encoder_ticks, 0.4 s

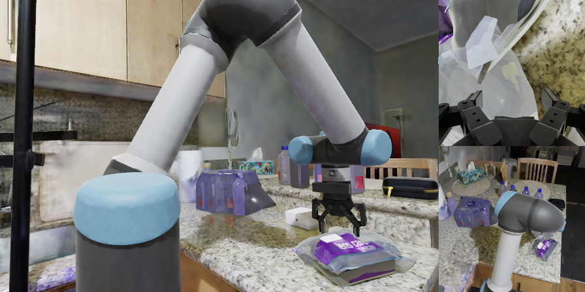R joints -191 -62 107 -135 -90 -204, 594 20 25, 1 0 -100, -21 98 0, 76. Camera -87 -286 271, 62 78 3, 78 -62 -3
-127,1346,3264,507,1024,-268,76

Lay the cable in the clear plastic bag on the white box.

-126,1347,3264,508,1025,-273,36
